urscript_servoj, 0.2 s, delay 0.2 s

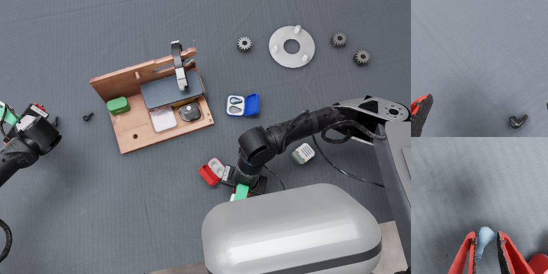R joints 13 160 -61 -12 -82 -52, 238 -24 38, -31 17 -93, 49 87 -1, 15. L joints -23 125 -79 56 82 -103, 525 488 104, 45 48 -75, 73 -68 1, 98. Camera 165 84 1024, 24 -5 -97, -21 -98 0
servoj([0.2346, 2.8003, -1.0638, -0.2123, -1.4350, -0.9028]) # right
rq_move(215) # right
servoj([-0.4018, 2.1748, -1.3813, 0.9816, 1.4333, -1.7975]) # left
rq_move(1) # left

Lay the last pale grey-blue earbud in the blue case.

servoj([0.3572, 2.7852, -1.0732, -0.1037, -1.4107, -0.9210]) # right
rq_move(255) # right
rq_move(0) # left
